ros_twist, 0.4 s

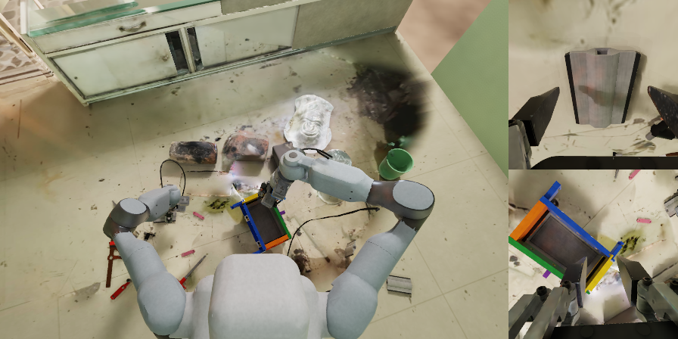R 395 -36 395, -12 32 -94, 37 89 25, 33. L 438 446 32, -3 26 -97, -100 -8 0, 89. Camera 46 15 1509, 41 -2 -91, 0 -100 2

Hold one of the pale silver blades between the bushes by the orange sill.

right_twist: {linear: {x: 0.000, y: 0.000, z: 0.000}, angular: {x: 0.00, y: 0.00, z: 0.00}}
right_gripper: {position: 0.034}
left_twist: {linear: {x: -0.002, y: 0.006, z: -0.027}, angular: {x: 0.00, y: 0.00, z: 0.00}}
left_gripper: {position: 0.090}
